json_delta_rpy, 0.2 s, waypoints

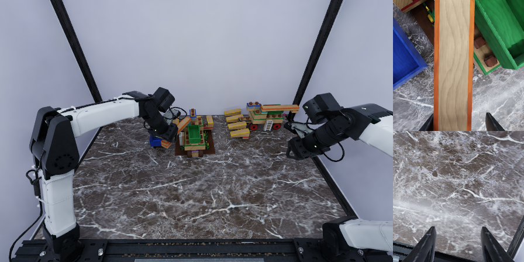R 240 -327 198, 39 11 -91, 28 -96 0, 43. L 376 121 148, 32 -23 -92, -46 -88 6, 49. Camera -179 3 660, 76 1 -65, 0 -100 -1

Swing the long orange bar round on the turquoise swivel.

{"right": {"position": {"x": 0.1, "y": 0.0, "z": 0.2}}, "left": {"position": {"x": -7.0, "y": -24.7, "z": 4.9}, "rotation": {"roll": -6.0, "pitch": 3.7, "yaw": 12.7}, "grip": 0.50}}
